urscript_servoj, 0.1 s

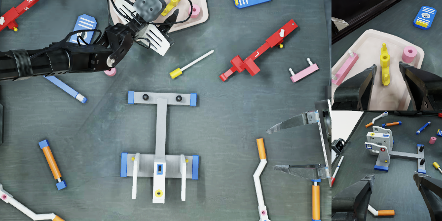R joints 7 -59 75 19 6 -19, -45 -211 186, -16 91 -38, 99 17 -1, 59. L joints 21 28 24 -50 -30 32, 269 -11 41, 62 -61 -49, -69 -72 2, 35. Camera 3 6 871, 3 -2 -100, 0 -100 2
servoj([0.1137, -1.0248, 1.3040, 0.3376, 0.1022, -0.3380]) # right
rq_move(0) # right
servoj([0.3676, 0.4890, 0.4170, -0.8772, -0.5199, 0.5641]) # left
rq_move(105) # left

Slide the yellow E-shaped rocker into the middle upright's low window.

servoj([0.3769, 0.5367, 0.3760, -0.8943, -0.5228, 0.5844]) # left
rq_move(107) # left
